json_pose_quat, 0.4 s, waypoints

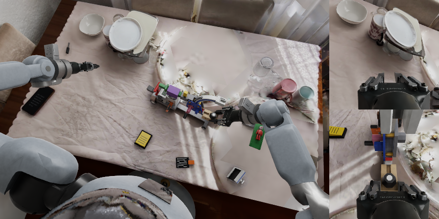R 480 -64 58, -6 60 -80, 100 4 -5, 38. L 420 515 158, 64 -7 -77, 33 -87 36, 26. Camera 100 -12 1011, 31 16 -94, 46 -89 0
{"right": {"position": [0.480, -0.064, 0.058], "rotation": [0.242, -0.664, -0.678, -0.201], "gripper": 0.038}, "left": {"position": [0.420, 0.515, 0.158], "rotation": [0.117, 0.914, 0.221, 0.320], "gripper": 0.026}}

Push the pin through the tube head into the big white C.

{"right": {"rotation": [0.242, -0.664, -0.678, -0.202], "gripper": 0.000}, "left": {"position": [0.441, 0.666, 0.116], "rotation": [-0.002, 0.914, 0.243, 0.325], "gripper": 0.027}}
